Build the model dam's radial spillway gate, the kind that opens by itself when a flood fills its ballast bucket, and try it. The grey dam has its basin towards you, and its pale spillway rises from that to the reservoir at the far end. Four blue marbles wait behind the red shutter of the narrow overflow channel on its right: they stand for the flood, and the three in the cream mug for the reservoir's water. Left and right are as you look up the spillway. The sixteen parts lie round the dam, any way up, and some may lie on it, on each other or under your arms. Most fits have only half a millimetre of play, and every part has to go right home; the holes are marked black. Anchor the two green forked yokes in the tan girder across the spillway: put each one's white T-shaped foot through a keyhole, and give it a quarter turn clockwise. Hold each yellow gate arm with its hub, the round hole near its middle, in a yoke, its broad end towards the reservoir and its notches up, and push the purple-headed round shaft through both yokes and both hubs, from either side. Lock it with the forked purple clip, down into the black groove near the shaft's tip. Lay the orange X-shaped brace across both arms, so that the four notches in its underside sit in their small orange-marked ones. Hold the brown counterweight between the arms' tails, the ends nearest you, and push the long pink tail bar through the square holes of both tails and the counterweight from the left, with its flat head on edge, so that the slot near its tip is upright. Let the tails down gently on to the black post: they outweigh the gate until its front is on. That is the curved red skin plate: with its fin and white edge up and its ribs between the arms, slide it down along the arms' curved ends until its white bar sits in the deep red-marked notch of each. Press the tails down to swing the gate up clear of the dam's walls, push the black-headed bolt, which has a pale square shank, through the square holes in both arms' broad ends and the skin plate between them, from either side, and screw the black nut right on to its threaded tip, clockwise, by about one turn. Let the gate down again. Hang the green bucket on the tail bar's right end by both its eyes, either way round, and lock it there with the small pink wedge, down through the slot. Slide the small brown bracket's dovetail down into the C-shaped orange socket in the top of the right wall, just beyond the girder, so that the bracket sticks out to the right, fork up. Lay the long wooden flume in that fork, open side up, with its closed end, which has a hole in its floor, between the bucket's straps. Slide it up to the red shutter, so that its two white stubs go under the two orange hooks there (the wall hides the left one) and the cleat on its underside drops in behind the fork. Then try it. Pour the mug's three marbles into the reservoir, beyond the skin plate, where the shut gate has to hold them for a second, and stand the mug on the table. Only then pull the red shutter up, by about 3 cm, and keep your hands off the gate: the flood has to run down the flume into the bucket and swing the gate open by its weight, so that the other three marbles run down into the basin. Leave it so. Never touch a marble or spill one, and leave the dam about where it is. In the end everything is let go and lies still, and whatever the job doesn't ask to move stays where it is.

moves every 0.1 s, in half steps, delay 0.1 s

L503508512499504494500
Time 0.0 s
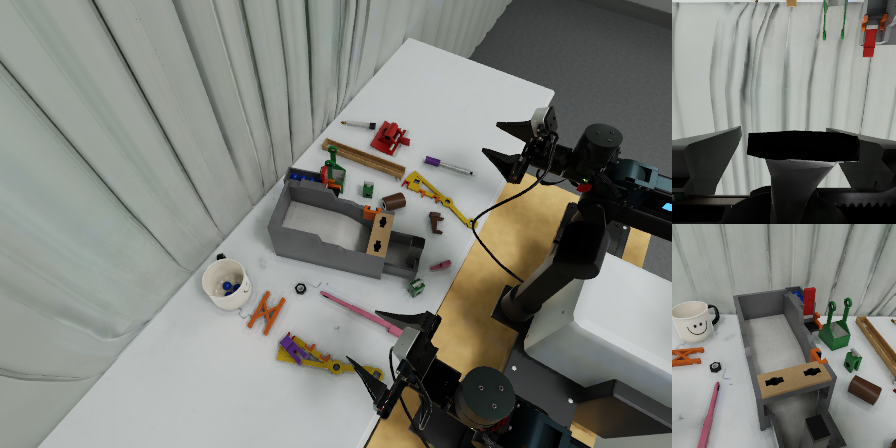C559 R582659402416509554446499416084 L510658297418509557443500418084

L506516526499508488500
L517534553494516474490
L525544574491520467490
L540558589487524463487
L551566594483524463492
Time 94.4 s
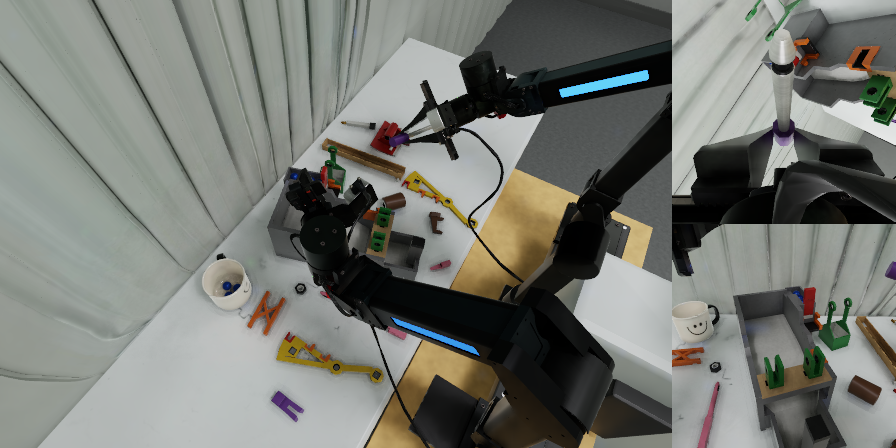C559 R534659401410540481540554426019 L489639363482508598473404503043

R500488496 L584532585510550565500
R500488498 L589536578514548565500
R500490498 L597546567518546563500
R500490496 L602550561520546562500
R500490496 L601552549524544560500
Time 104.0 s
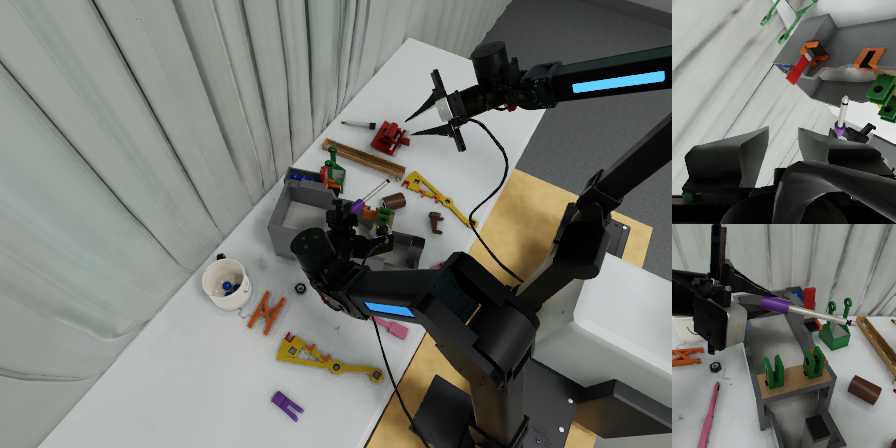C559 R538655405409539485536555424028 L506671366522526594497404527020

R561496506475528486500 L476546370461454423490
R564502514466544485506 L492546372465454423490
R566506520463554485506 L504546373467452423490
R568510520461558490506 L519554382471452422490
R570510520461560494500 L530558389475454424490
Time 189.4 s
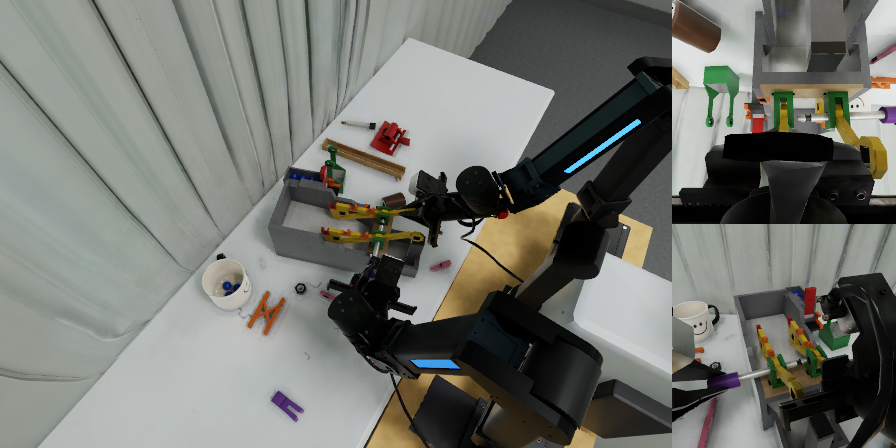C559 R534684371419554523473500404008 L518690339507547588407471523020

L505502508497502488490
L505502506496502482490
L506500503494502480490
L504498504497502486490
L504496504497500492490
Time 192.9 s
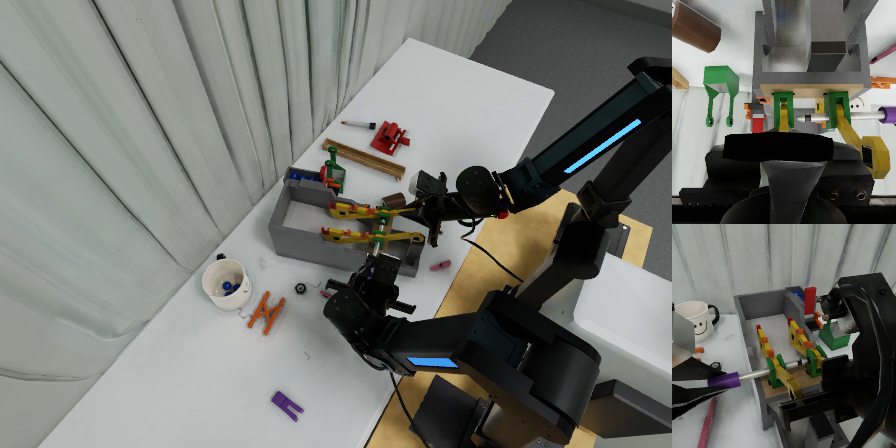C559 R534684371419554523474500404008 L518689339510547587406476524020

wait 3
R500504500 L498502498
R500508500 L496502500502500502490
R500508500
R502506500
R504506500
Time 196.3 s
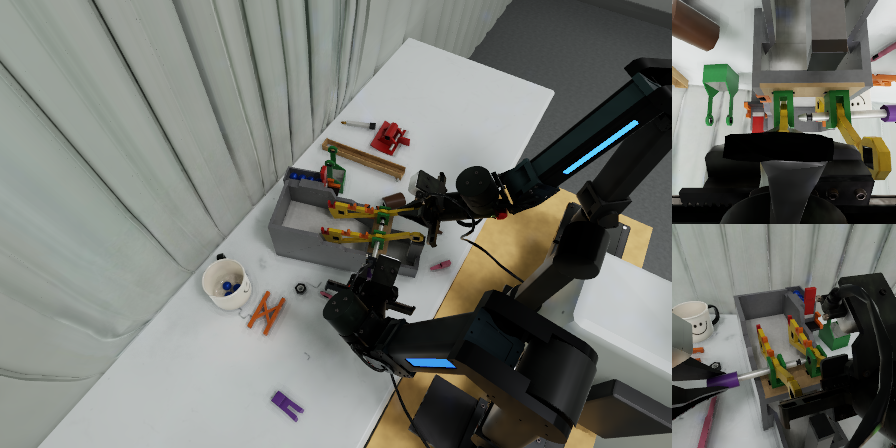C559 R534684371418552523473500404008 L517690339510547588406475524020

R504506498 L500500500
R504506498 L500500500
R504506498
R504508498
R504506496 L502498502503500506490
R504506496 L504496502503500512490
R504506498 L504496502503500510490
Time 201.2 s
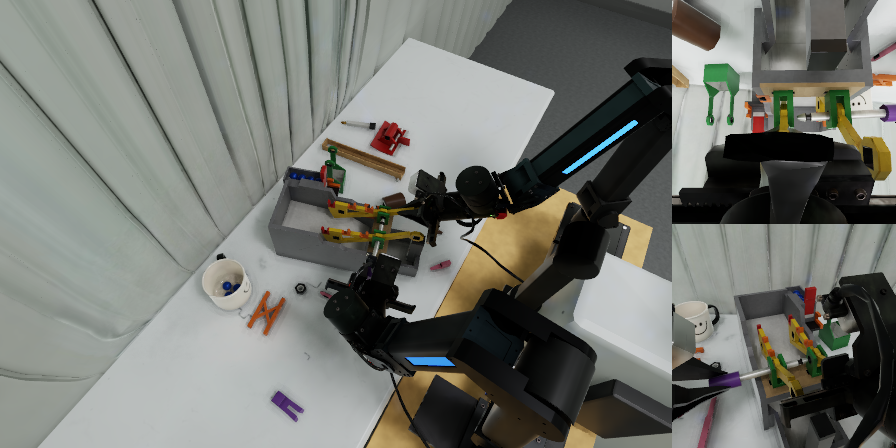C559 R534684371418552523473500404008 L517690340510546588406475524020

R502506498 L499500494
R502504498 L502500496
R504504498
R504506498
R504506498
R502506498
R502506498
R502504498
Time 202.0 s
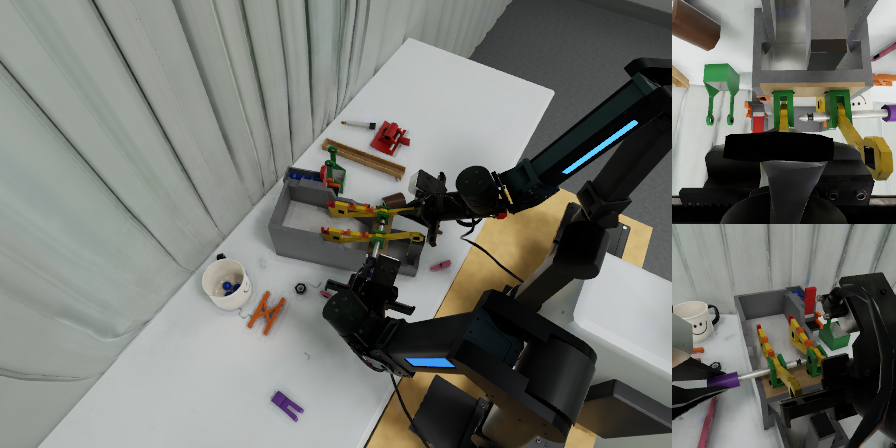C559 R534684371418552523473500404008 L517690339510547588406475524020

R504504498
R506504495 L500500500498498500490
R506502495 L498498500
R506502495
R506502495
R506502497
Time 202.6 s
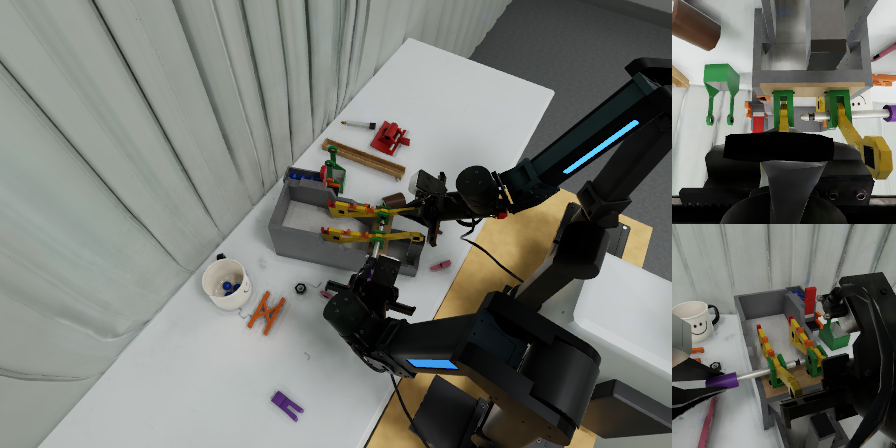C559 R534684371418552523473500404008 L517690339510547588406475524020

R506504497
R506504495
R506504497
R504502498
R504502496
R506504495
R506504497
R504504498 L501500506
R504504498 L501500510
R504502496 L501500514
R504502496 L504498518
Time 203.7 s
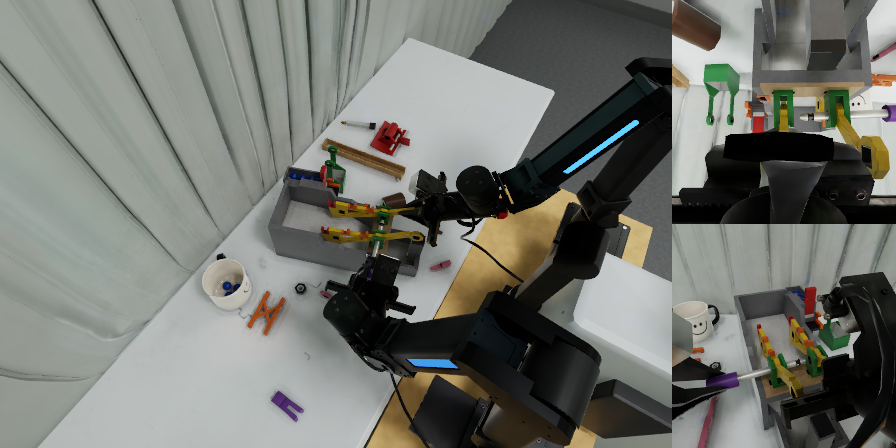C559 R534684371418552523473500404008 L517690339510547588406476523020

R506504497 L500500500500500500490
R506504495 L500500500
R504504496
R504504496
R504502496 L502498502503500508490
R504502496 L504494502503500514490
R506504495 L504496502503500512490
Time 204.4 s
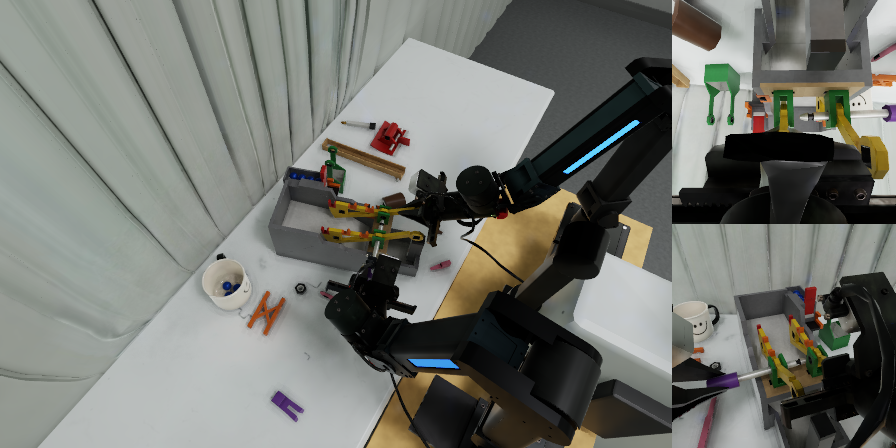C559 R534684371418552523473500404008 L518690339509547588406476523020

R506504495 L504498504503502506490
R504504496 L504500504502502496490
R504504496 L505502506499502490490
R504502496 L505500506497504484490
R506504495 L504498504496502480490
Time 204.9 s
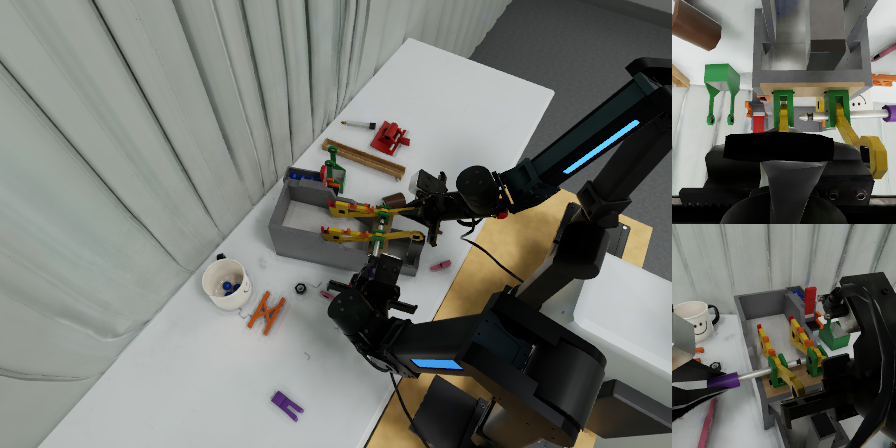C559 R534684371418552523473500404008 L518689339507548588406474522020

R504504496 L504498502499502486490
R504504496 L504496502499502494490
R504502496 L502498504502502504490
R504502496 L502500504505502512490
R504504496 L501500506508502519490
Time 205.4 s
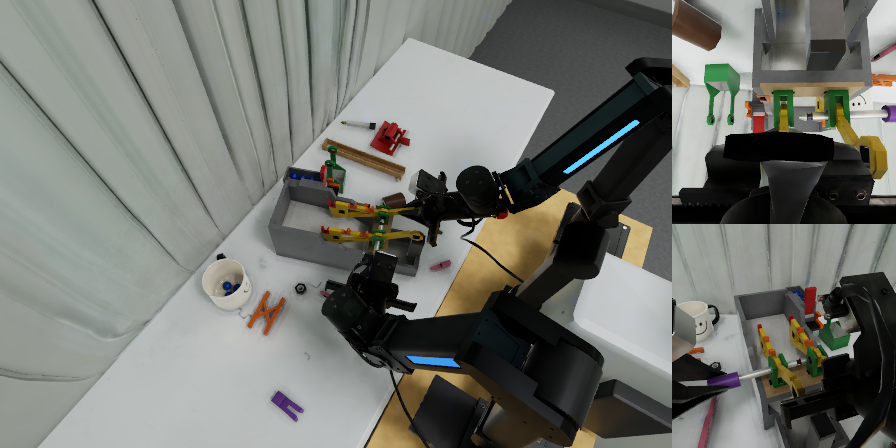C559 R534684371418552523473500404008 L518689339511549587404481522020

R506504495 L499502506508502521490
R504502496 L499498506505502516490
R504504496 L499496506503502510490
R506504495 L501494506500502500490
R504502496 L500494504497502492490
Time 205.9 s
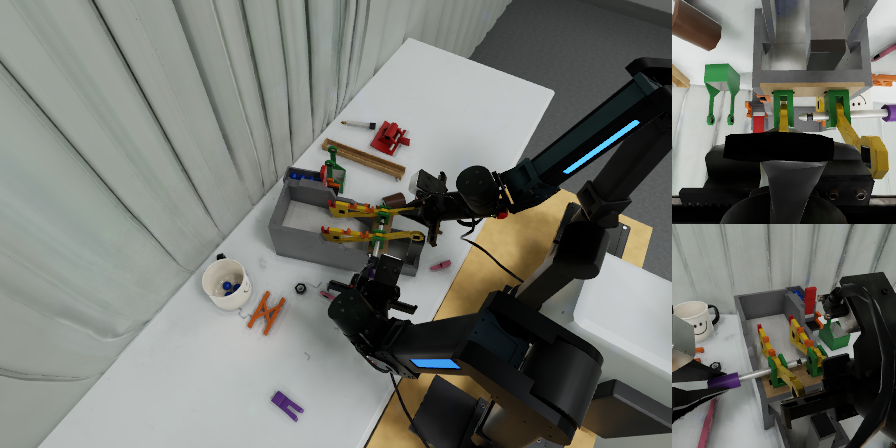C559 R534684371418552523473500404008 L518690339507547588406473522020

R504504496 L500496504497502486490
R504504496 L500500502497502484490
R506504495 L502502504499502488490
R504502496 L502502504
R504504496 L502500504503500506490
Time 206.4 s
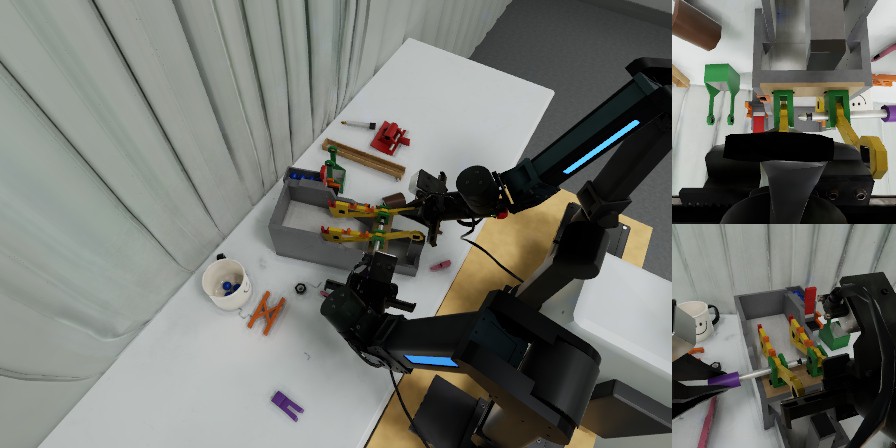C559 R534684371418552523473500404008 L518689339512549587404482523020

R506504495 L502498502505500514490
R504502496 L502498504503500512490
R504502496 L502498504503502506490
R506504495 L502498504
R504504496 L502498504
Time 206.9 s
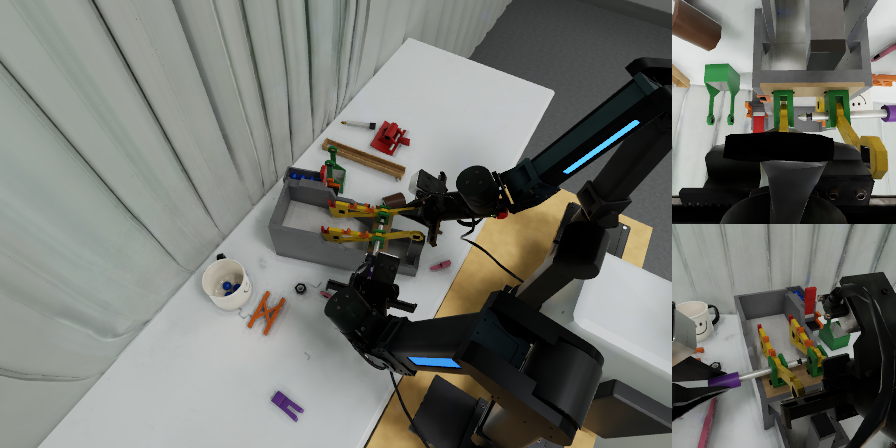C559 R534684371418552523473500404008 L518689339510548587405478522020

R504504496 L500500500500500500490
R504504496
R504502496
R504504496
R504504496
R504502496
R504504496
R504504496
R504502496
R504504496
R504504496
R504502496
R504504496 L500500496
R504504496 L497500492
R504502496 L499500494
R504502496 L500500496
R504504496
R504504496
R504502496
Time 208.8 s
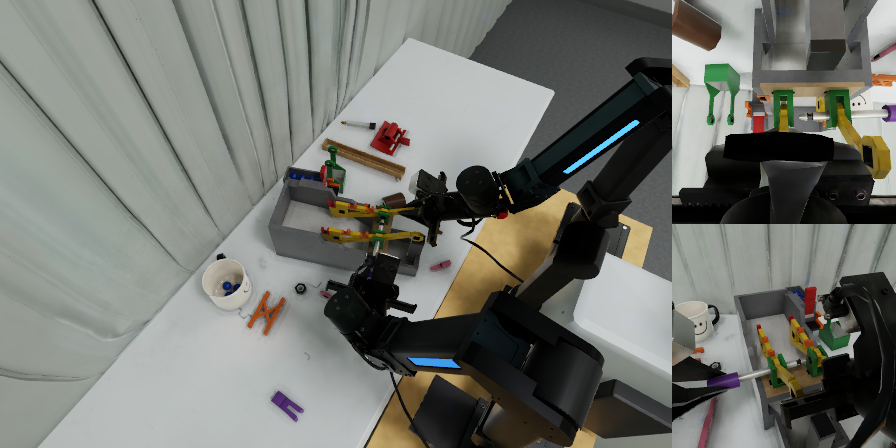C559 R534684371418552523473500404008 L518690339510548587405478523020

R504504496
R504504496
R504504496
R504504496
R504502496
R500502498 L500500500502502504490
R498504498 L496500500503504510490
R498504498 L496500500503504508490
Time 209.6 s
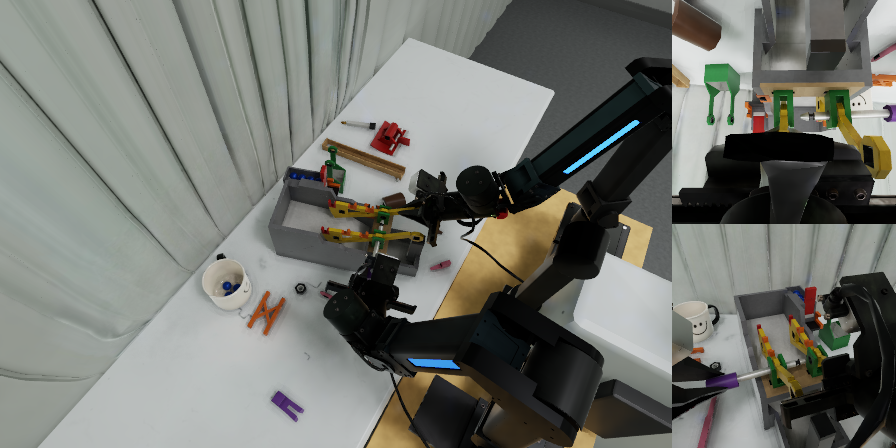C559 R534684371418552523473500404008 L518690339510548587405478523020

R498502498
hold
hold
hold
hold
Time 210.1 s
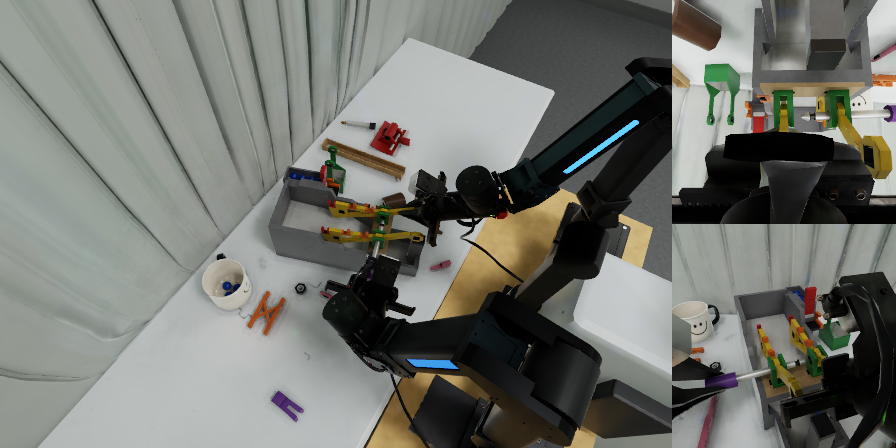C559 R534684371418552523473500404008 L517690339510548587406475524020

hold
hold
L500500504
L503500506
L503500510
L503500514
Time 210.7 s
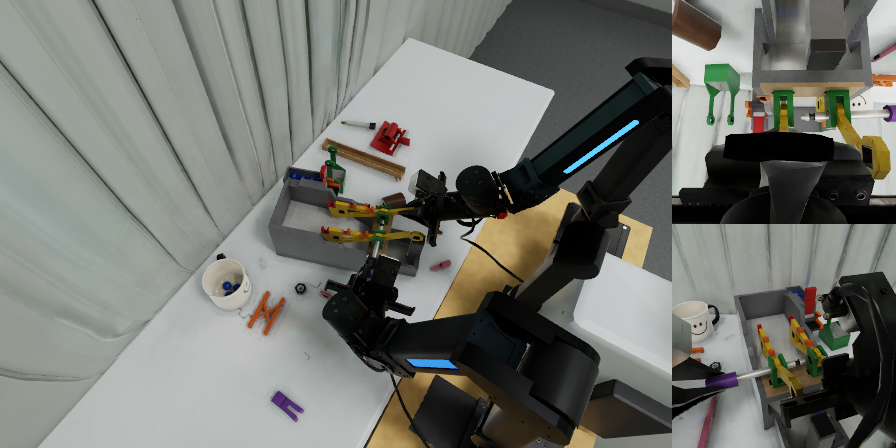C559 R534684371418552523473500404008 L517690339510547588406474524020

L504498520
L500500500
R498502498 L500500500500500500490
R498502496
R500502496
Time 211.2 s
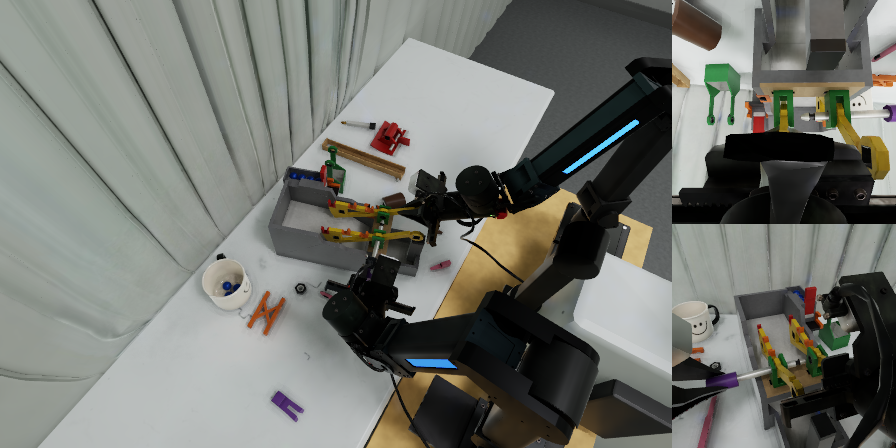C559 R534684371418552523473501404008 L517690339510547588406475524020

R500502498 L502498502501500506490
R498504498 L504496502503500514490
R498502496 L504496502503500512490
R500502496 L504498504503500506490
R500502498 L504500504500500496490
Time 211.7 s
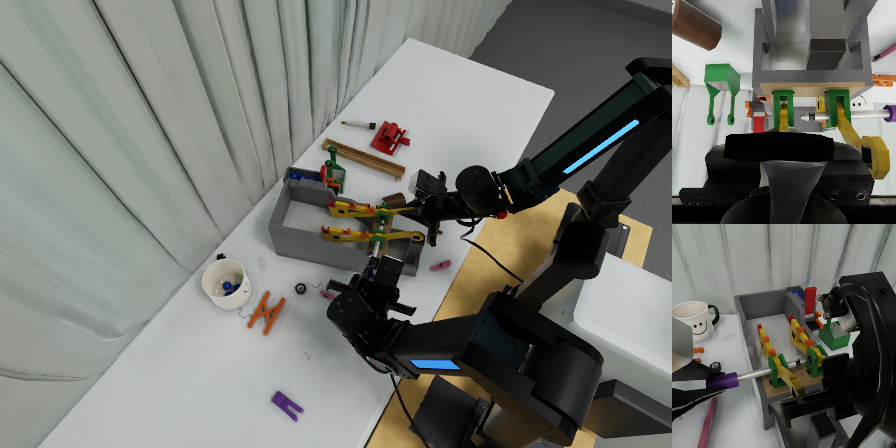C559 R534684371418552523473501404008 L517690339507547588407471523020

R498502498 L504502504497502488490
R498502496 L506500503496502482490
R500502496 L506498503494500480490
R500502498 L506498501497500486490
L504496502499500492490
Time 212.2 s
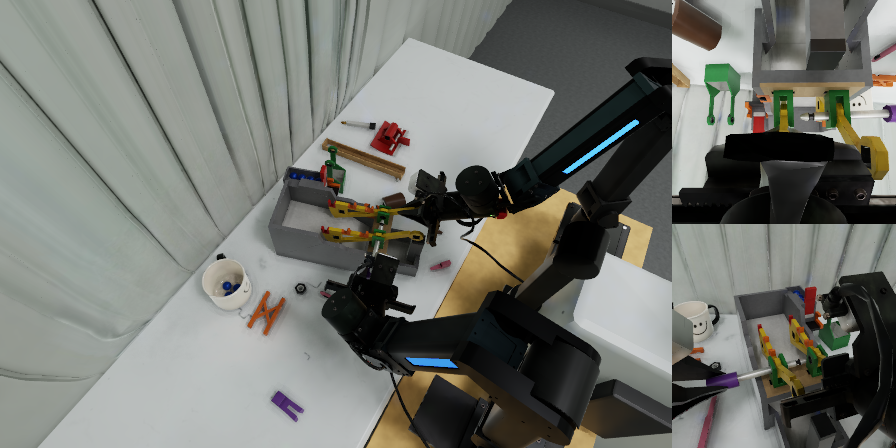C559 R534684371418552523473501404008 L517690339511548587405479524020

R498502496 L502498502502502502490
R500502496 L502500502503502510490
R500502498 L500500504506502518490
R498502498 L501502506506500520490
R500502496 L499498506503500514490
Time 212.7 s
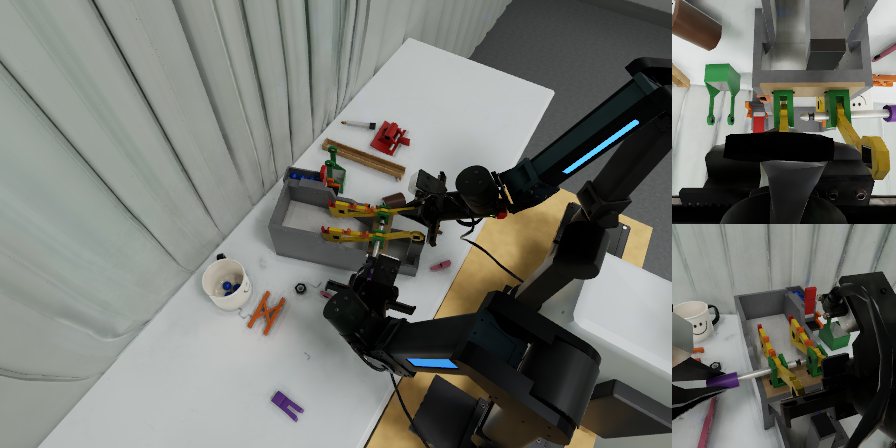C559 R534684371418552523473501404008 L517690339509547588406474523020

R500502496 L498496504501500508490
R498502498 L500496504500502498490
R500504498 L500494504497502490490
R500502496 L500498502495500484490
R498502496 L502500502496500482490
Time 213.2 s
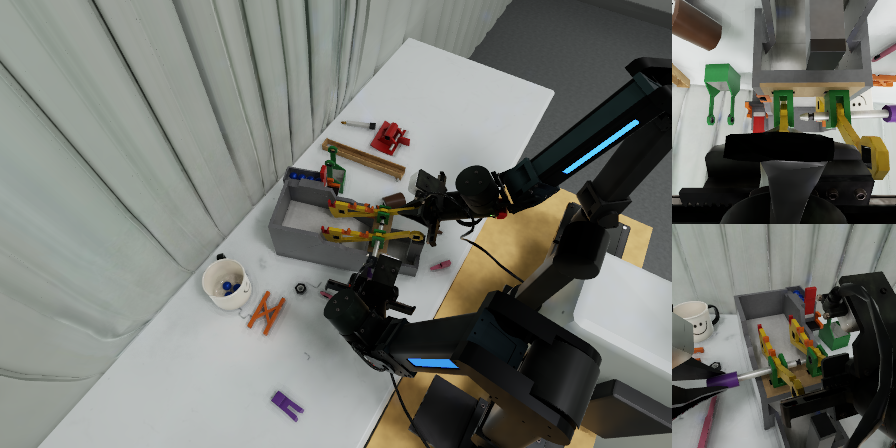C559 R534684371418552523473501404008 L517690339510548587406475524020

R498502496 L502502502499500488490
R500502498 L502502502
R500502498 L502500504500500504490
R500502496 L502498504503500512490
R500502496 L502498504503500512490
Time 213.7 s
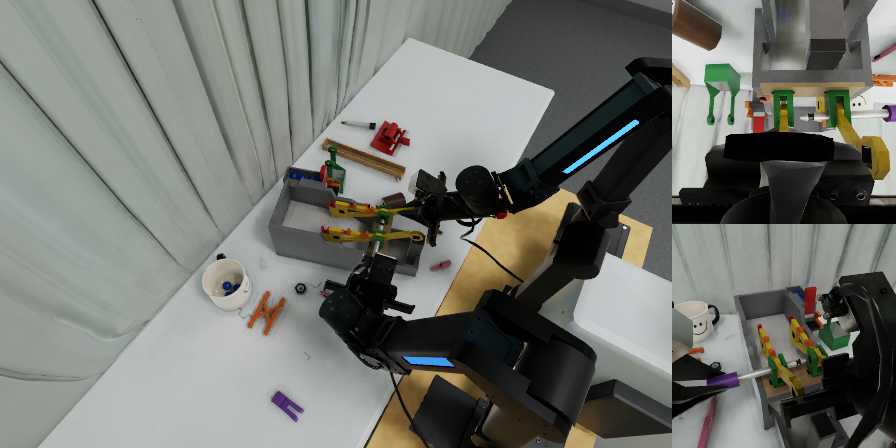C559 R534684371418552523473501404008 L517690339512548587405479524020

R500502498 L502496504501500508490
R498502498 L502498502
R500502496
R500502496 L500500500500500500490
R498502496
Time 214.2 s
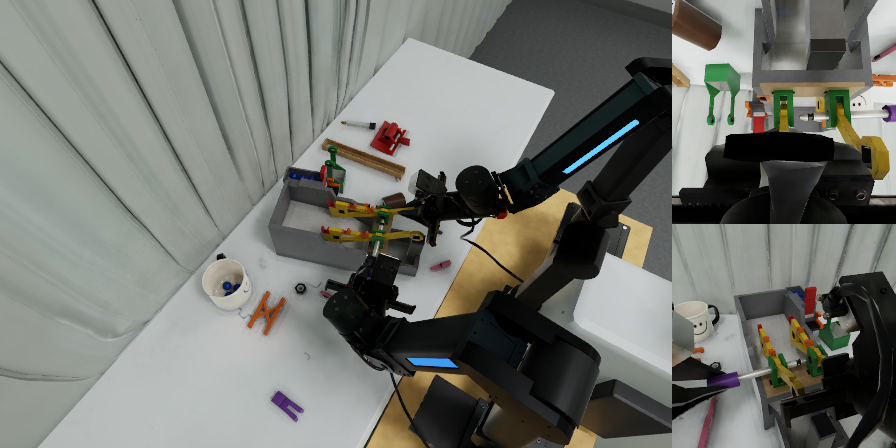C559 R534684371418552523473501404008 L517690339510548587406476524020

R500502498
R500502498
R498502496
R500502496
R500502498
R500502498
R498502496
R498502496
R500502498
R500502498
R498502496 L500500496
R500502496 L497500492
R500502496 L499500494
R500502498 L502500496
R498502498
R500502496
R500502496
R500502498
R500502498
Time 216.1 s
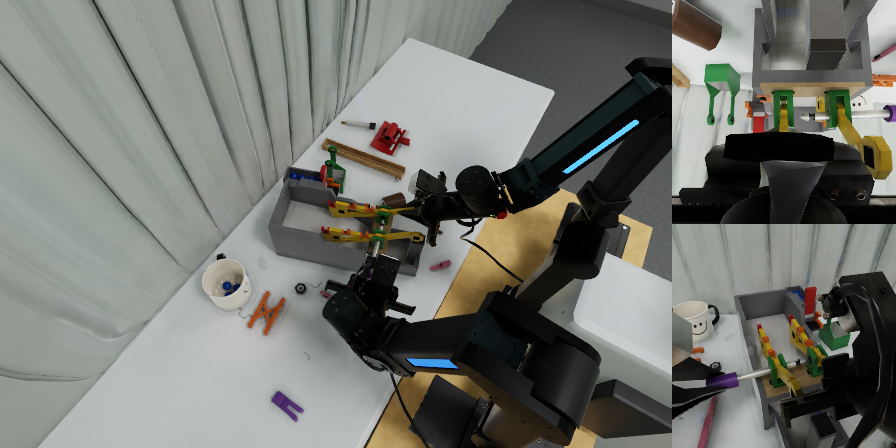C559 R534684371418552523473501404008 L517690339510548587406476524020

R500502496
R500502500 L502498498498498500490
R503502506498496500494 L502496500496498502490
R503502508 L502494502494496505490
R503502510500496500494 L502494502492496505490
R503502510
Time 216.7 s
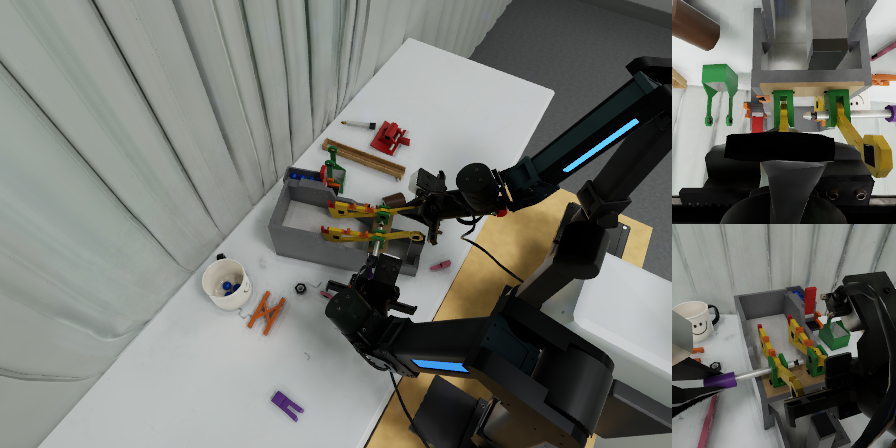C559 R534684371417552521475499403008 L517689338508550586406475523020

R503502508
R505502508
R503502508
R503502508
R503502508
R503502508
R503502508
R503502508
R503502508
R503502508
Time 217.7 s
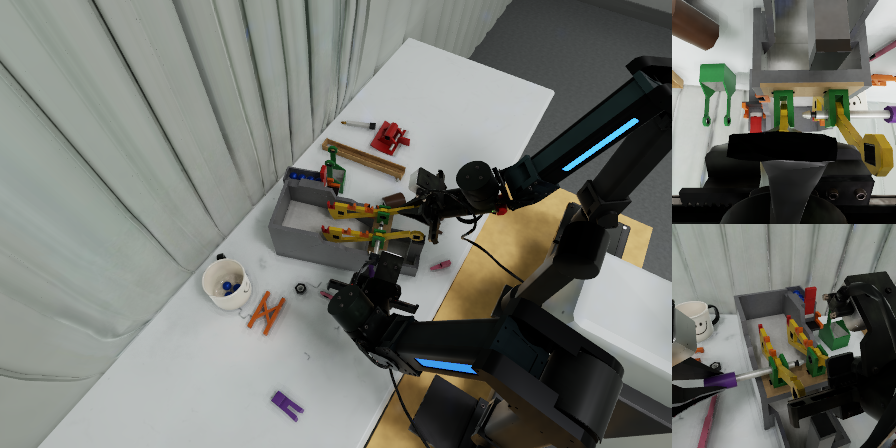C559 R534684372417552519477499403008 L518689338506552585406475522020

R503502506
R503502506
R503502506
R503502506
R503502506
R503502506
R503502506
R503502506
R503500506
R503500506
R502500504
R502502504
R502500504
R502500504
L500500502
L500500504
L501500506
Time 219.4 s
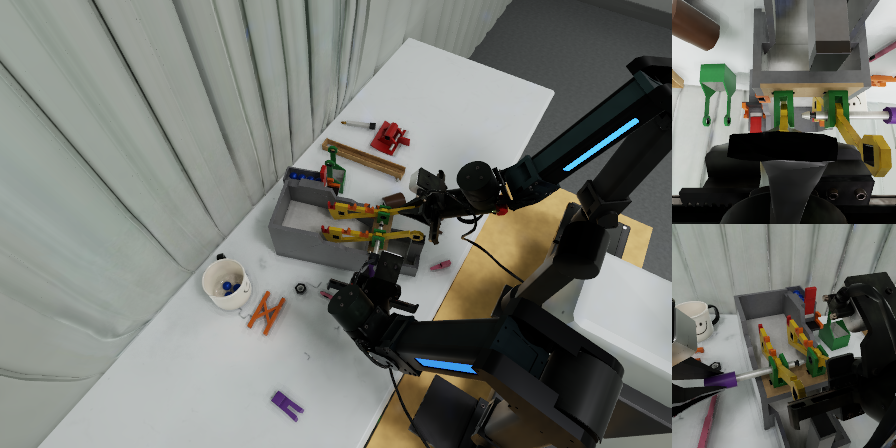C559 R534684372417552519477499403008 L518689338506552585406475522020

L503500508
L503500510
L503500510
L503500510
L503500510
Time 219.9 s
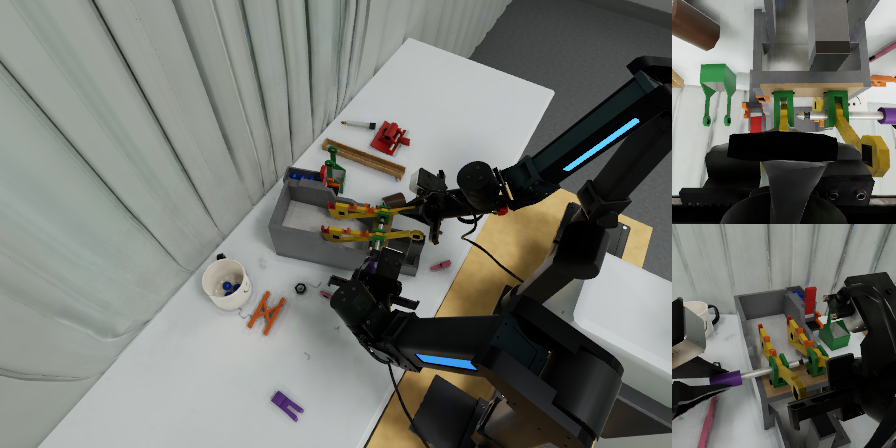C559 R534684371417552519477499403008 L518689340506552585406474522020

L501500510
L501500510
L503500512
L503500512
L503500512
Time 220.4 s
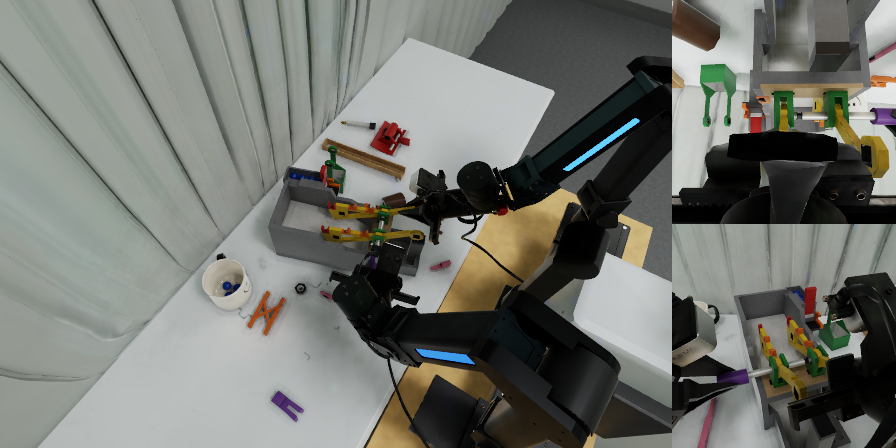C559 R534684372417553520477499403008 L519689342506552585406474522020

L503500514
L503500516
L503500516
L503500516
L501500516
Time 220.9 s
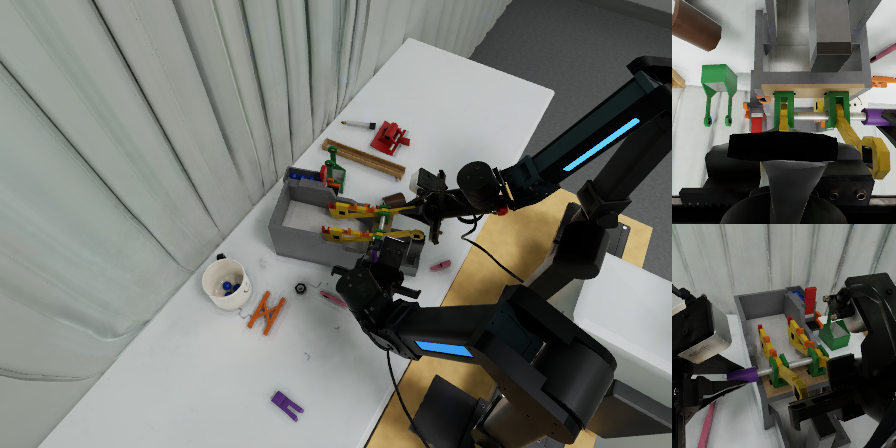C559 R534684372417553520476500403008 L519689345506552585406475523020

L501500516
L501500516
L501500516
L501500516
L501500514
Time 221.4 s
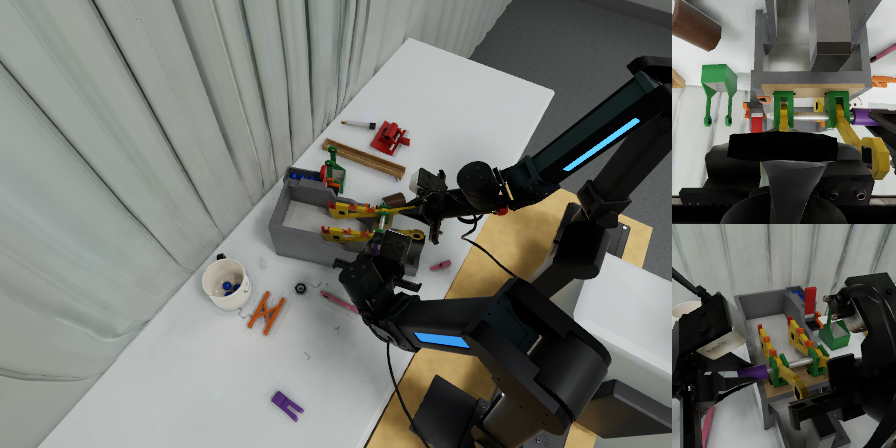C559 R534684372417553520476500403008 L520689349506552585406475523020

L501500512
L501500506
hold
hold
hold
R498500500500500500514 L498500502502500502514
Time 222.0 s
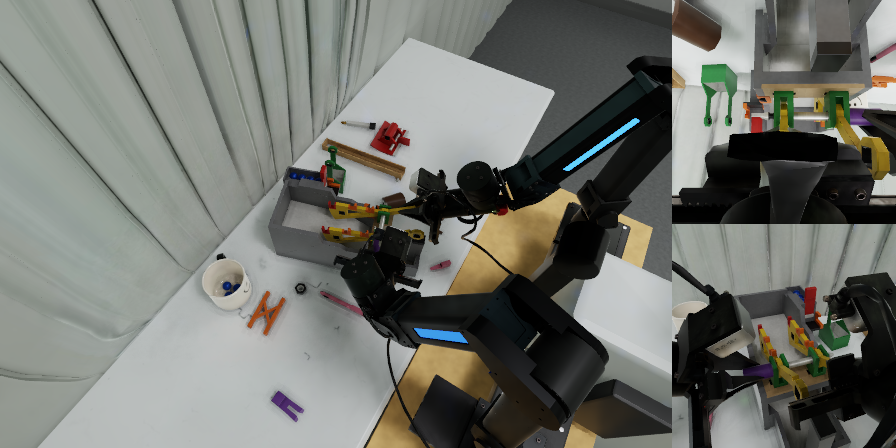C559 R534684372417553520476499403008 L521689351506552585406475523020

R498500500500500500510 L498500502502500502510
R500500500500500500506 L500498502502500500507
L504502500
L506504497
L506504497
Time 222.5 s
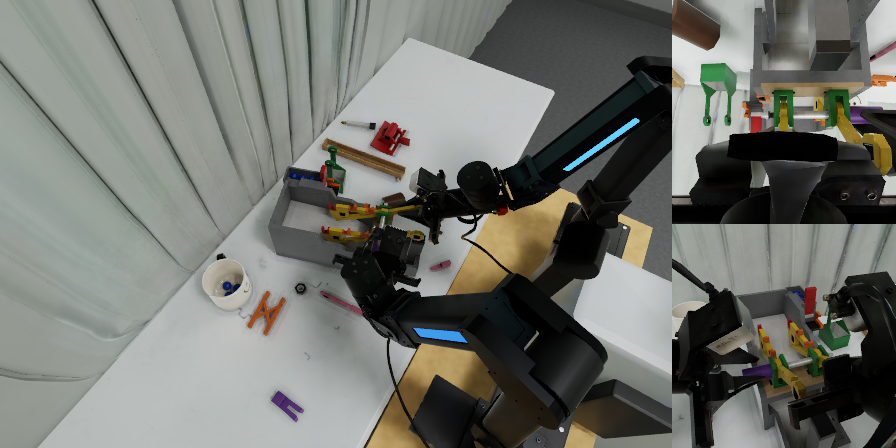C559 R534684372417552520477499403017 L520688351505551586406473521029

L504504498
L504504498
L506502497
R502500500 L506502495
R514494497 L503496484
R526486494 L504488474
R533478493500500498506 L492488455498496496500
R537474493500502496506 L479494442495490494500
R532468501500504496518 L447512430489476491500
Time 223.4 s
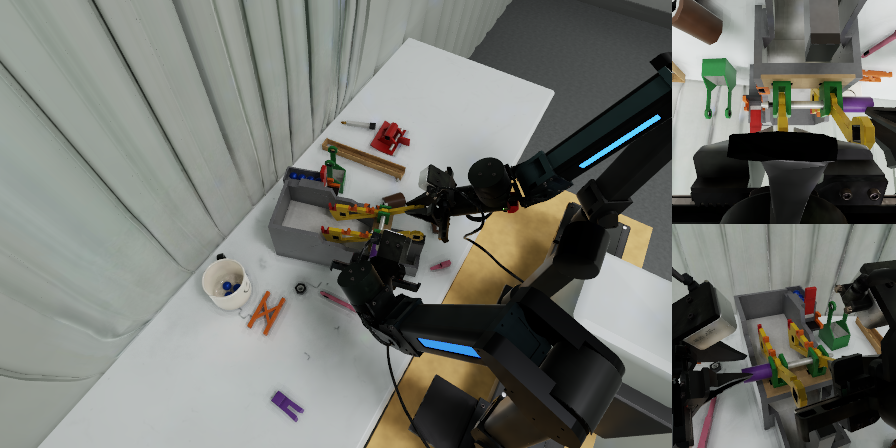C559 R538679370416551519478499403021 L518685346503551586405474518029

R525468512500506496515 L425530425485464485500
R522464546500512496515 L414542415482452482505
R521458574500518496509 L407546410482446480505
R535456599500522496500 L409548402484444479506
R548458610500524496500 L416548395486444479500
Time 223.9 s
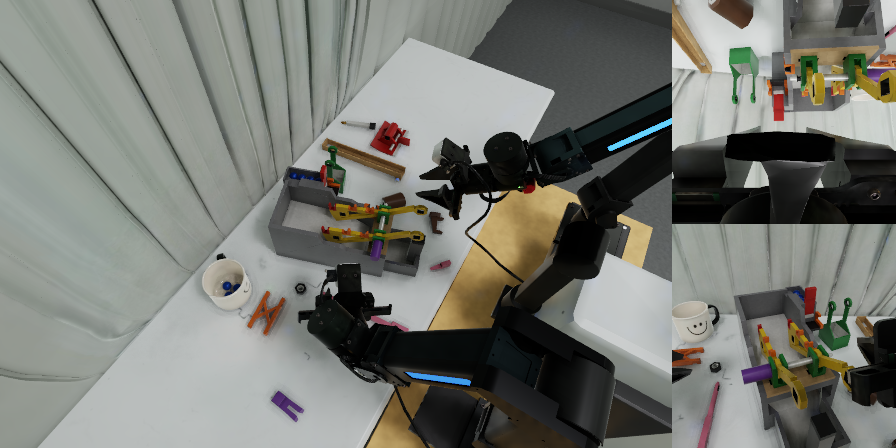C559 R544669380419552526468499405045 L497692326479562576402485485034

R565458613498528496500 L428548388488444479500
R572458606498528496500 L433546384488442479500
R585458597498528496500 L445546377490442477505
R595460590498528496500 L452544374490442477505
R603460575498528496500 L469542378492446479505
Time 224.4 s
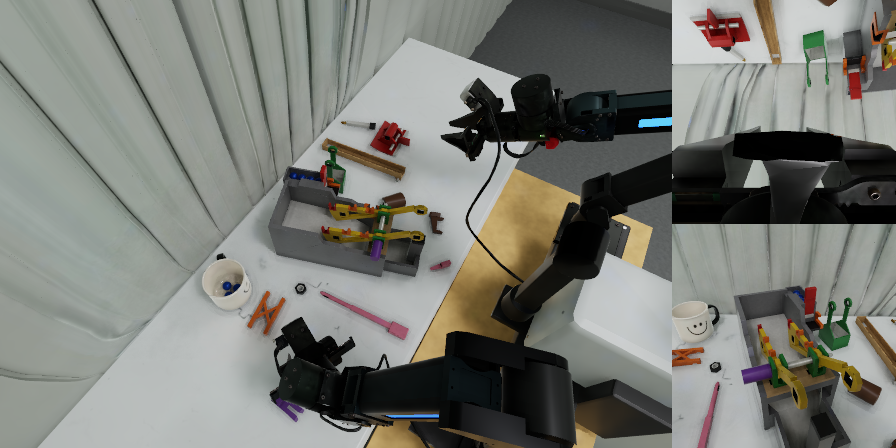C559 R559658405427552544447498415045 L480702301459573555417494445039

R610462562498528496500 L480538387494450480500
R596482541500524496500 L491530419497464486500
R581502527500518498500 L497520446497478490500
R549518512498510498500 L502510478499490494500
R524524504 L503506494
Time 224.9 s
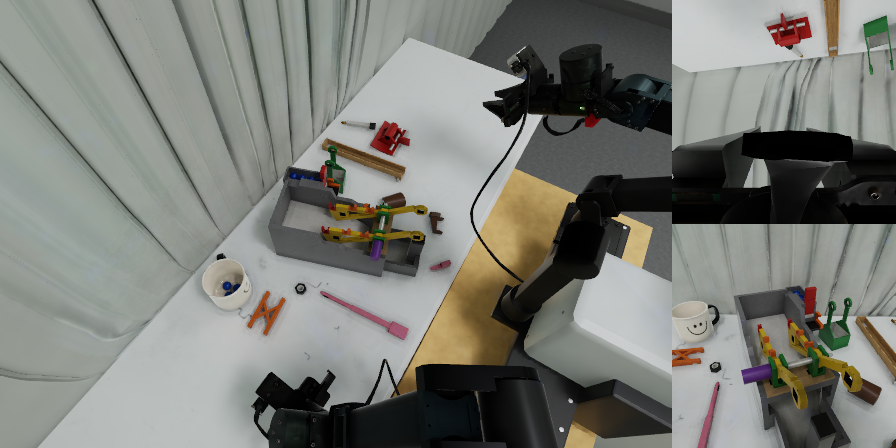C559 R582650420439552560429498430045 L475709278452580534441499419044

R508516499 L506504499
R502504500 L506504501
L506504501
L506504501
L506504501
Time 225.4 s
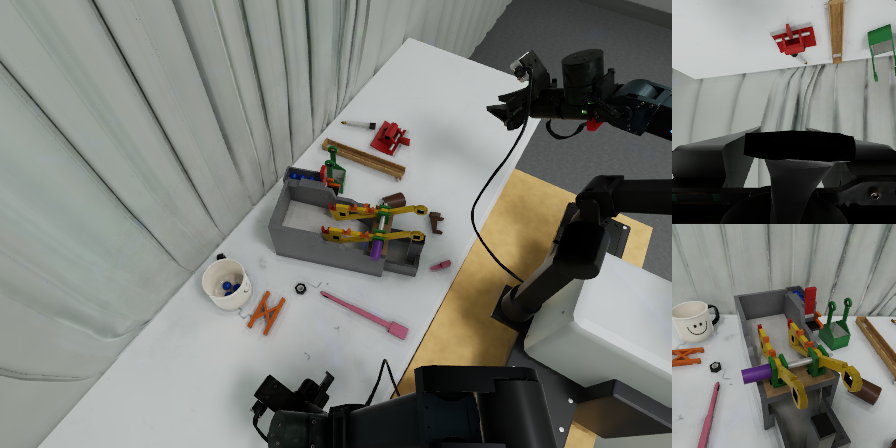C559 R586654421441553560428498431045 L474709277452581533443499418044

L506504501
L506504501
L504502502
L504502502
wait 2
L498508504
L493516509
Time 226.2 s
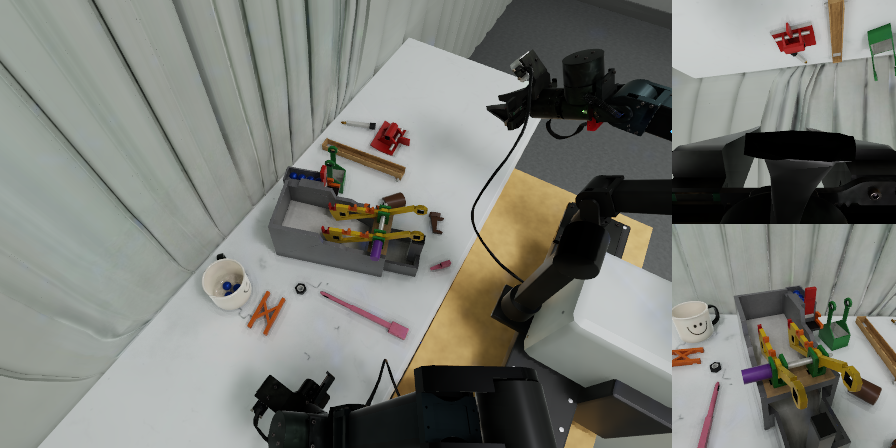C559 R586654421441553560428498431045 L475709277452581533443500418044

L485522511
L477520514
L479520512
L482512506
L486508503
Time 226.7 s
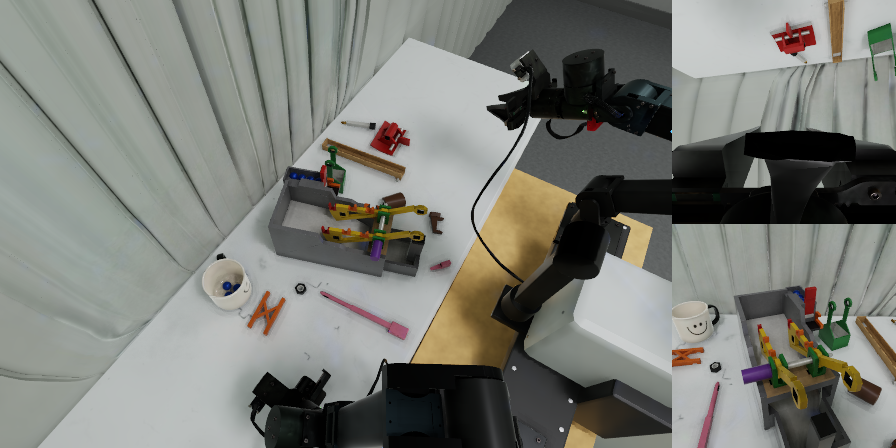C559 R586654421441553560428498431045 L473716279454582534442501418044

L486508505
L486510505
L486510505
L490506503
L490506503
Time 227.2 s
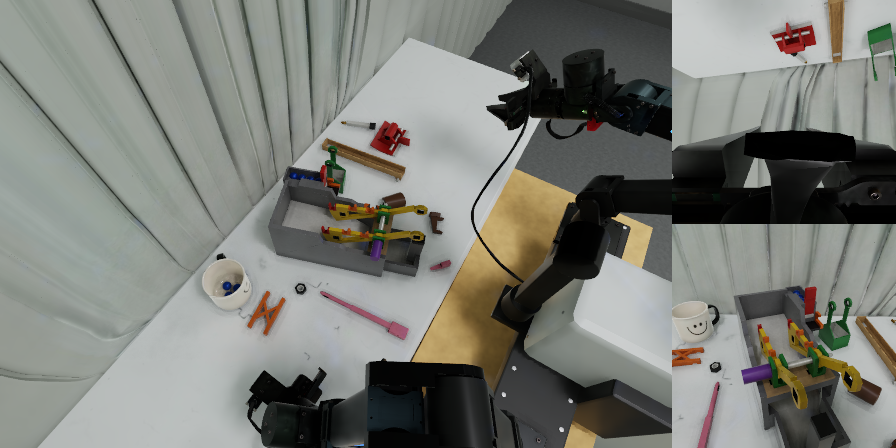C559 R586654421441553560428498431045 L471718280453582534442501418044

L490506503
L492504503
L494500501
L494498499500500502460
L496498498500500502460
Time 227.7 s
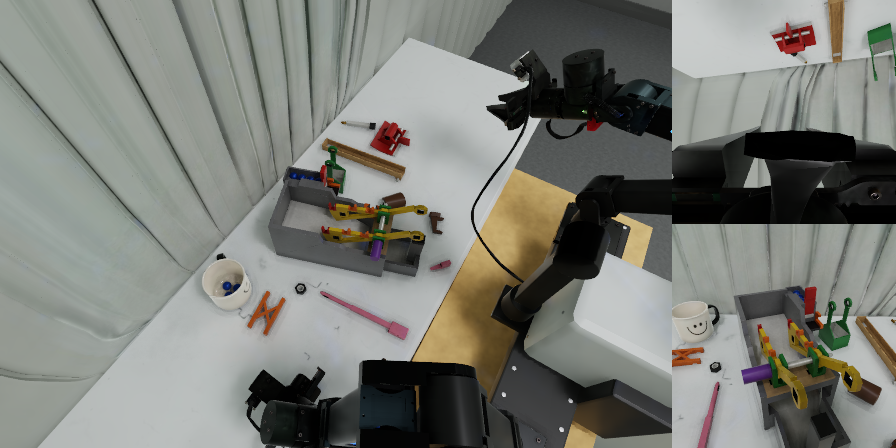C559 R586654421441553560428498431045 L470719281453581534442501418036

L496500500500500502471
L496500500500500502477
L498498500500500502477
L498500500500500500477
hold
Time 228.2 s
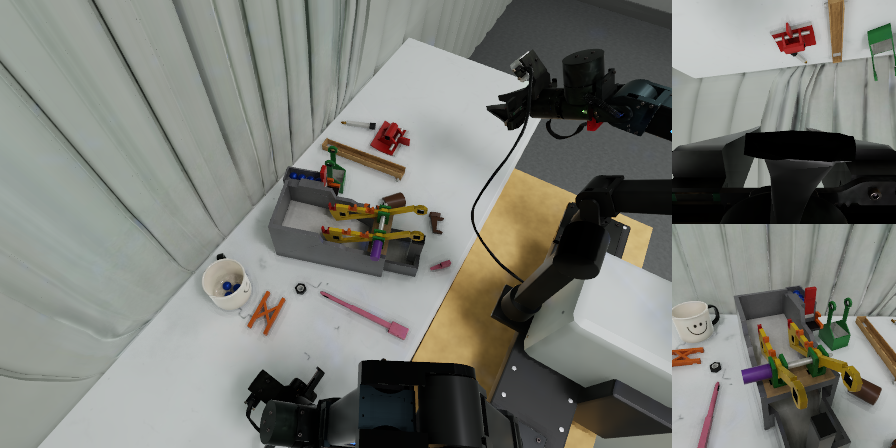C559 R586654421441553560428498431045 L470719281453581534442501418024

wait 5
R484496495498496502500 L500492500
R467492493498490504500 L500484500
R430482480495478509500 L498466504500502502490
R401470471491468515500 L495450509502504504490
R380468457490462517500 L491436533509512513490
R372470445488460517500 L489432555514520521490
